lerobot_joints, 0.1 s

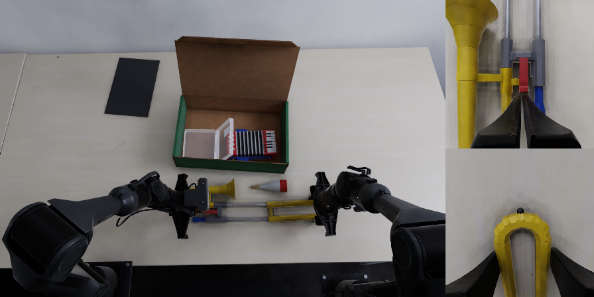R joints 8 98 -33 16 32 80, 217 -237 14, -2 15 -99, -100 -10 0, 55. L joints -33 98 -33 -57 25 103, 194 86 31, 4 -42 -91, -100 -9 0, 2. Camera 9 -2 911, 39 3 -92, 5 -100 -1
{"right_j1.pos": 8.4, "right_j2.pos": 98.4, "right_j3.pos": -33.4, "right_j4.pos": 15.8, "right_j5.pos": 31.8, "right_j6.pos": 80.0, "right_grip.pos": 55, "left_j1.pos": -32.9, "left_j2.pos": 98.5, "left_j3.pos": -33.1, "left_j4.pos": -56.6, "left_j5.pos": 24.8, "left_j6.pos": 102.8, "left_grip.pos": 2}

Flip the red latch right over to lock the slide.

{"right_j1.pos": 10.4, "right_j2.pos": 98.3, "right_j3.pos": -33.7, "right_j4.pos": 16.5, "right_j5.pos": 31.9, "right_j6.pos": 82.4, "right_grip.pos": 14, "left_j1.pos": -32.9, "left_j2.pos": 98.5, "left_j3.pos": -33.1, "left_j4.pos": -56.7, "left_j5.pos": 24.8, "left_j6.pos": 102.8, "left_grip.pos": 2}
